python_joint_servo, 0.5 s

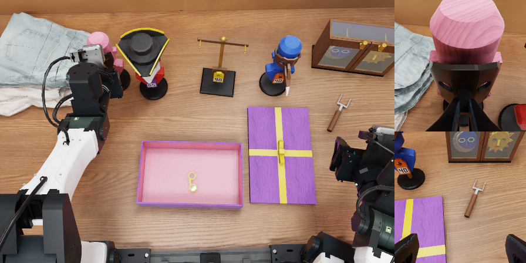R joints -25 35 33 -34 -12 -8, 237 -318 204, 81 -14 -57, -18 -98 0, 68. L joints -1 91 51 10 -6 -4, 458 258 168, 86 9 -50, 11 -99 1, 8. Camera 34 33 899, 33 -1 -94, -2 -100 0
right.servo_j([-0.429, 0.615, 0.575, -0.587, -0.216, -0.143])
right.gripper.move(0.068)
left.servo_j([-0.011, 1.592, 0.882, 0.177, -0.103, -0.072])
left.gripper.move(0.008)

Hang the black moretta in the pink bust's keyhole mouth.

right.gripper.move(0.069)
left.servo_j([-0.008, 1.608, 0.906, 0.179, -0.101, -0.066])
left.gripper.move(0.000)
